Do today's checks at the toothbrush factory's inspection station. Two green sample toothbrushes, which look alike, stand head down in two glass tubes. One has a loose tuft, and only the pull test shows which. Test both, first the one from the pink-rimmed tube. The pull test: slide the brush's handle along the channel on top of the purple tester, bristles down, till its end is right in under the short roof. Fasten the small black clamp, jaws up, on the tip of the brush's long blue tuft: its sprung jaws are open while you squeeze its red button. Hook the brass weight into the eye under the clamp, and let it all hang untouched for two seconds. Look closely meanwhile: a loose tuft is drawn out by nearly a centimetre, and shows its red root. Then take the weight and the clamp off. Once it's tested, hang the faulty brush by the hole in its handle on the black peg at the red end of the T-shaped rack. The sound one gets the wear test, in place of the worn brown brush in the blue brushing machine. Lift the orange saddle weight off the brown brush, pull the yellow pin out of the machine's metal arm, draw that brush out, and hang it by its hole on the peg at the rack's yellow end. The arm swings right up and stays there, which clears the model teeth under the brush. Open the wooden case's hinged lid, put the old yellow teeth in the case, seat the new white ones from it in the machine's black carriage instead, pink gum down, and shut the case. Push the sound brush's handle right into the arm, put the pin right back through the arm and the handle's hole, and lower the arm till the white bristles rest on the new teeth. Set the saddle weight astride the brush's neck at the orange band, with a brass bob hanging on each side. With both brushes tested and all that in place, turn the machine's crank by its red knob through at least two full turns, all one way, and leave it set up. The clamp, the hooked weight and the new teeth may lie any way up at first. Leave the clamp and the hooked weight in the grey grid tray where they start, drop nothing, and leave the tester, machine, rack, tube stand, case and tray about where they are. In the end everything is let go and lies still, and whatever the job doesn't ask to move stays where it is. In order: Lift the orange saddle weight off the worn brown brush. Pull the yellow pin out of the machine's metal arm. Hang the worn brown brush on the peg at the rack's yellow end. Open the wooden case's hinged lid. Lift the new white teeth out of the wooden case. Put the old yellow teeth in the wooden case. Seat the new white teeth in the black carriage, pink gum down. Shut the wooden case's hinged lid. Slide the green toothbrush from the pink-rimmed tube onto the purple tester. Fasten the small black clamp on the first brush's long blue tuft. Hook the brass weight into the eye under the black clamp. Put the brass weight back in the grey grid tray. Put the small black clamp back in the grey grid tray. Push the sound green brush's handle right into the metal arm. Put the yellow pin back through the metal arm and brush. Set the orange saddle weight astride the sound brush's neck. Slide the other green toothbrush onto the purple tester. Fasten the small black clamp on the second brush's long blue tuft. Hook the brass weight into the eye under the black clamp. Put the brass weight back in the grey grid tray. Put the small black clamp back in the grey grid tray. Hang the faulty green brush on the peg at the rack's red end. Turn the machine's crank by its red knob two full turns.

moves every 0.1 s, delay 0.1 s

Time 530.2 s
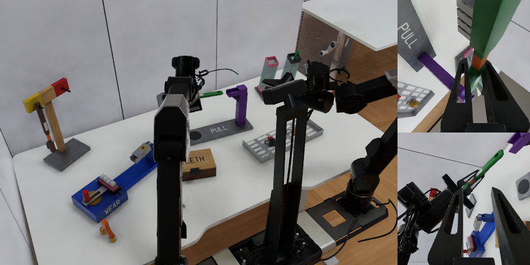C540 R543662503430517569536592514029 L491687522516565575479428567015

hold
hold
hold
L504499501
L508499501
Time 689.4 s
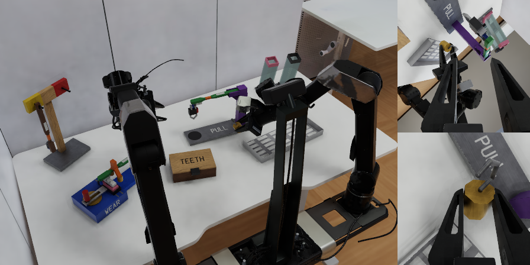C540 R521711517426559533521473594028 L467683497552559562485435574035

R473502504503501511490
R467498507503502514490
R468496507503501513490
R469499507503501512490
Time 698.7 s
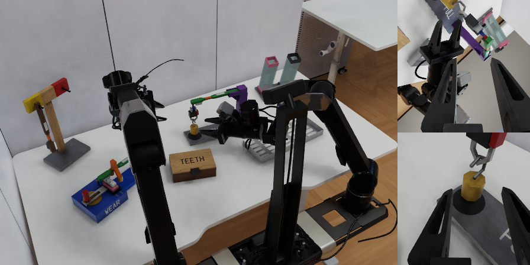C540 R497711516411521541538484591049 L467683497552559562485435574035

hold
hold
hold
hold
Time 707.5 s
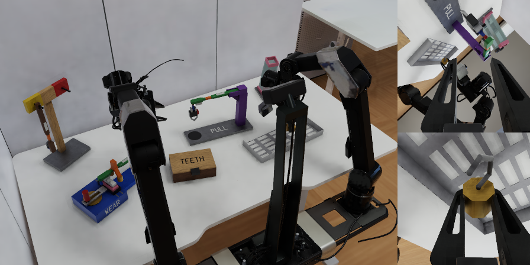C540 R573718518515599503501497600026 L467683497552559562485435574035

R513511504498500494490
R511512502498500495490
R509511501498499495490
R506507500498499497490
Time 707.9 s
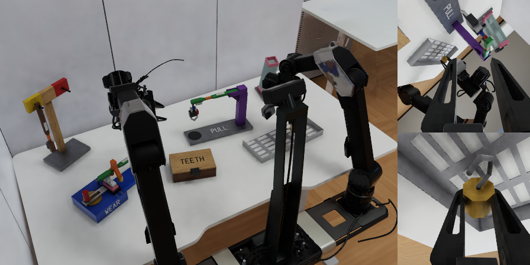C540 R576721520519598502500498600026 L467683497552559562485435574035

R504506499
R503507499
R502509499
R502509499
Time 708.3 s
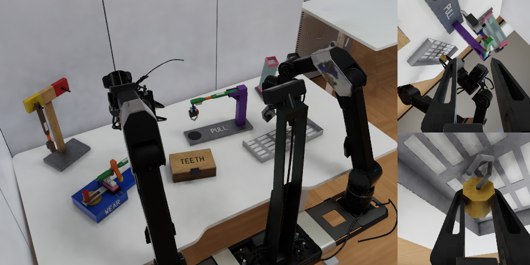C540 R577723520520598501500499600026 L467683497552559562485435574035

R503508498
R503505498
R502503498
R502502499499500499518
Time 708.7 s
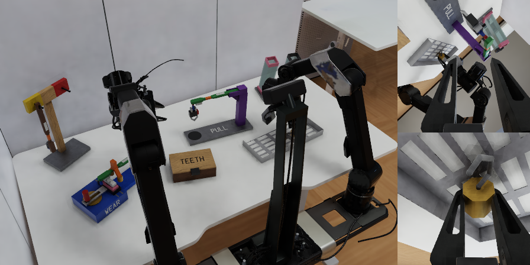C540 R577725520521598501500499600026 L467683497552559562485435574035

R502502499499500499518
R502501499500500499512
R502501499
R501501499
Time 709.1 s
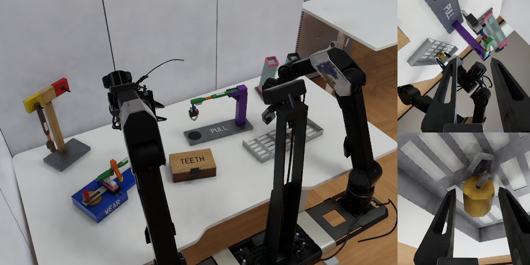C540 R578725520521598501500499600043 L467683497552559562485435574035

hold
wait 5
R495484499
R490468498500500501500
R478467498505503507509
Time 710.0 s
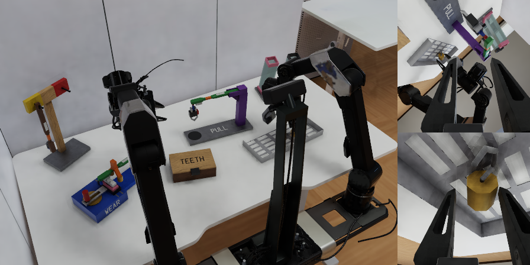C540 R577720519523597500500500600043 L467683497552559562485435574035

R472474496508505511509
R469483491509506514505
R468489490510507515500
R468491490510507515500
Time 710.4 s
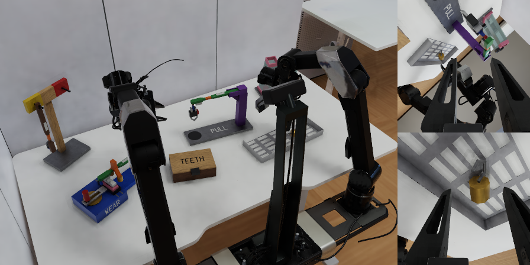C540 R565713517506599511512488599051 L467683497552559562485435574035

R468492489510506515500
R468492490510506515500
R469491490510507515500
R469492491510507515500
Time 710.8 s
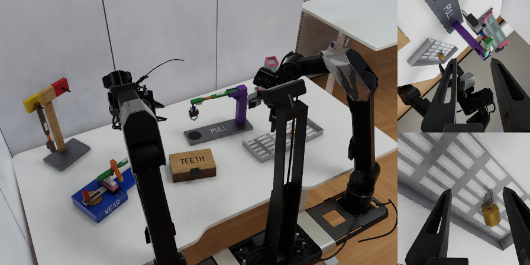C540 R553710514488596526527478594051 L467683497552559562485435574035

R469492491510506515500
R469493492510506514500
R469493493510507514500
R468495493510507514500
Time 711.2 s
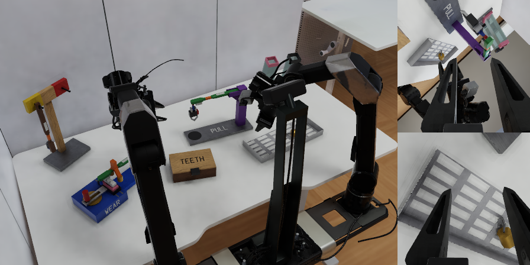C540 R540707512473587542543472586051 L467683497552559562485435574035

R468496493510506514500
R468496493509506514500
R469497494509507514500
R469497495510507514500
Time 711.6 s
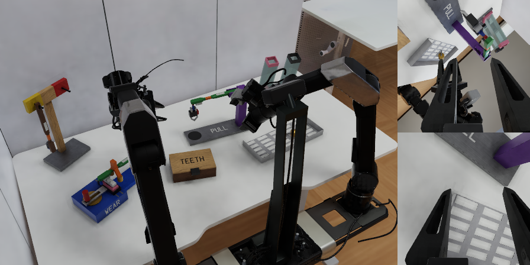C540 R528703511462572558559470575051 L467683497552559562485435574035

R469497494510507514500
R468497494509507514500
R468498494509506514500
R468497494509507514500
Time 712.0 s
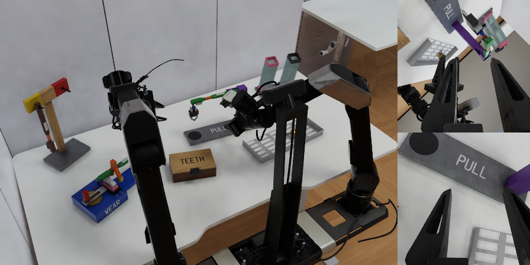C540 R516701510456554572573474564051 L467683497552559562485435574035

R468497494509507514500
R467497495510507514500
R468497497510507514500
R480500497505504508500
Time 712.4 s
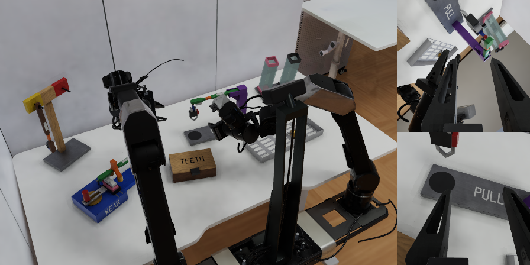C540 R504699509457533584584481551051 L467683497552559562485435574035

R483502500504503507500
R483498505506504509500
R482500505506504508500
R487504503503503505500
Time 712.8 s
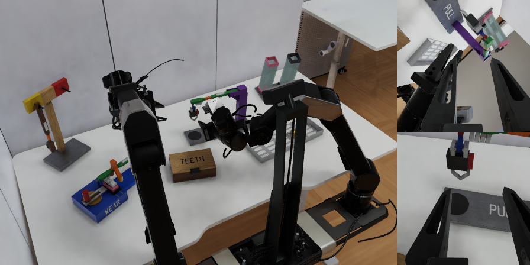C540 R499698510458524588588486546051 L467683497552559562485435574035

R490502503502502504500
R492500504503502504500
R492499505503502504500
R492501505502502504500
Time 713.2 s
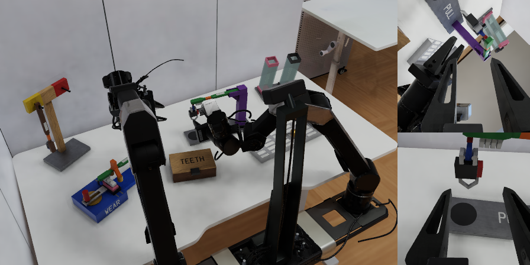C540 R495699511460517590590490542051 L467683497552559562485435574035

R493501506502502503500
R494500506503503503500
R496500505502502503500
R498501503
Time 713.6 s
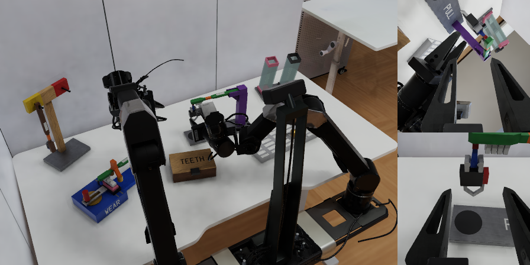C540 R493699512462513591592492540051 L467683497552559562485435574035

R499500502
hold
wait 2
R497502508499502499500
R495503512499503499500
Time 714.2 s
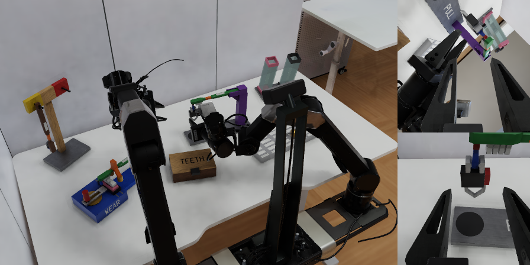C540 R492699514462513592592493539051 L467683497552559562485435574035

R495503513499503500500
R496503509
R496502507
R497501507
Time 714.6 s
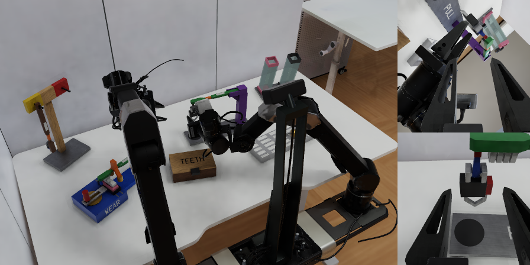C540 R490700518465514593593493536051 L467683497552559562485435574035

R497502507
R497502507500500499500
R497502507
R498502505
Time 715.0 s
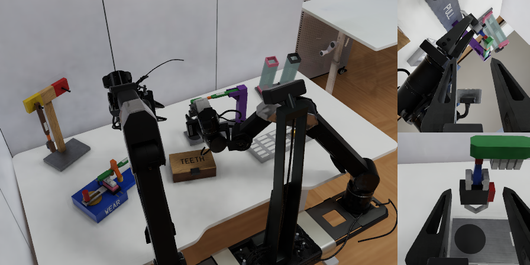C540 R489700520465514593593493536051 L467683497552559562485435574035

R499501502
hold
R499501500500500500465
R499500500500500500465
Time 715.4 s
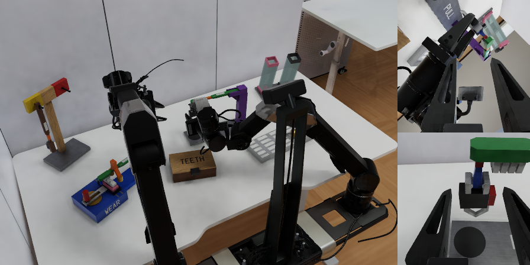C540 R489700521466514593593493536038 L467683497552559562485435574035

R499501500500500500478
R500500500500500500489
R500499500500500500489
R500499500500500500489
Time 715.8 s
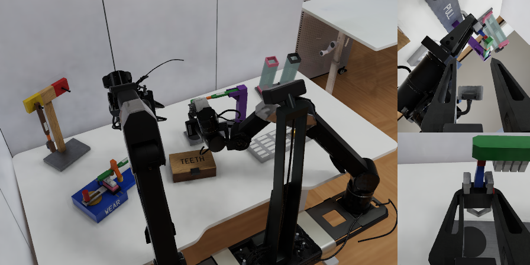C540 R489700521466514593593493536028 L467683497552559562485435574035

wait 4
R500504500
R500507500
R501509500
R501507500
R500507500
R500507500
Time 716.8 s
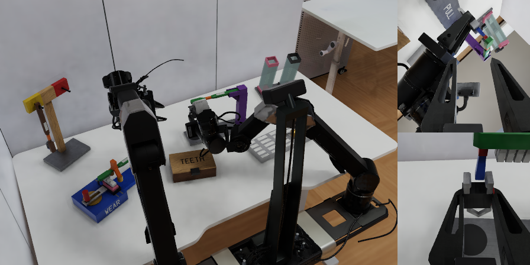C540 R489703521466514593593493536028 L467683497552559562485435574035

R500509500
R501507500
R501504500
hold
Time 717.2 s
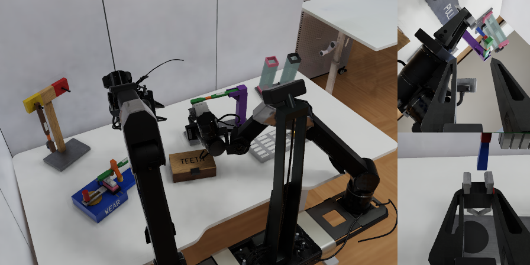C540 R489705521466514593593492536028 L467683497552559562485435574035

hold
hold
R512499495494502500490
R524498490489503500490
R532493487486504500490
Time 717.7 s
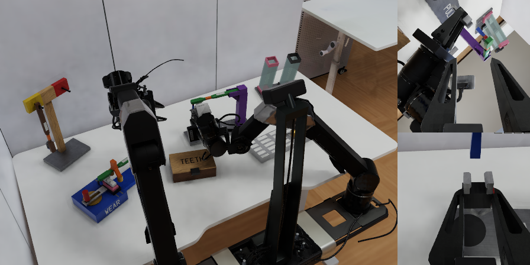C540 R492707520467520592594494534028 L467683497552559562485435574035

R534492485484505501490
R524494489489503499490
R524496492488503499490
R530500492484506500490
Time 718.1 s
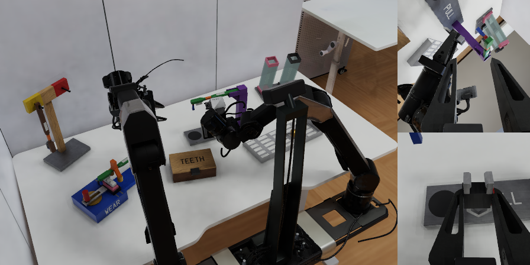C540 R505706515474540588596502528028 L467683497552559562485435574035

R533500493482506499490
R529498494482506500490
R528500495482507500490
R526502495482507500490
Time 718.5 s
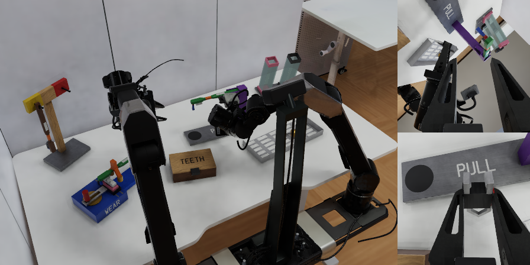C540 R517708512481562576598507519028 L467683497552559562485435574035

R526502496482507499490
R527502497482507500490
R526502497482507500490
R527502496482507500490
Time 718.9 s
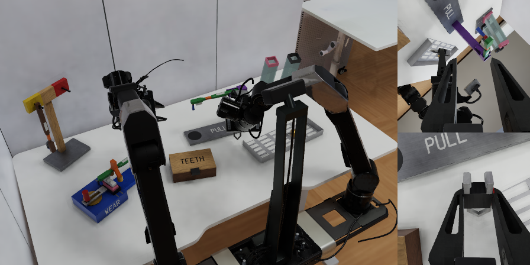C540 R527711510488581558599509508028 L467683497552559562485435574035

R527503496482507500490
R528503496483508500490
R529504496482508499490
R528505495482507499490
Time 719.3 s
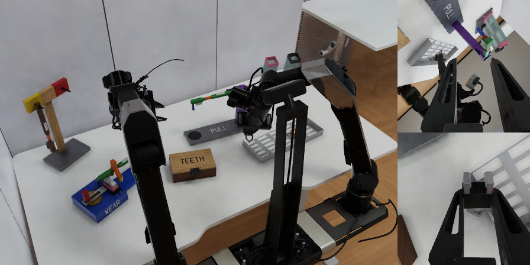C540 R537712507492593535599510497028 L467683497552559562485435574035

R528504496482508499490
R528504496482508499490
R526505497482507499490
R525507498481507498490
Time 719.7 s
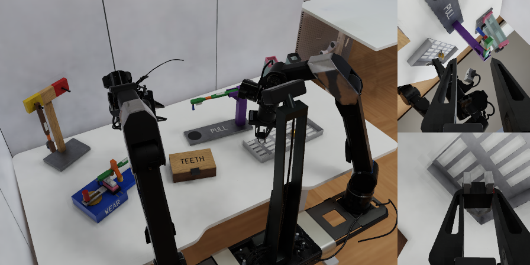C540 R547715505494599510599507485028 L467683497552559562485435574035

R516509502482507498490
R507510506483508499490
R501515507487506499490
R501516506493503499490
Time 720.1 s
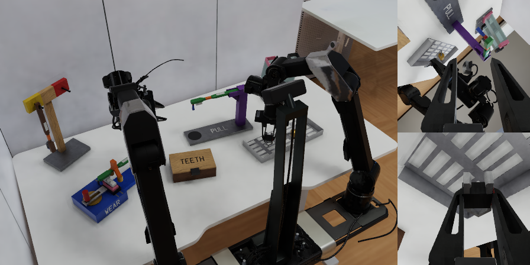C540 R551719505495599487597502476028 L467683497552559562485435574035

R501514503495502499490
R500510501496501499490
R500509501
R500509500
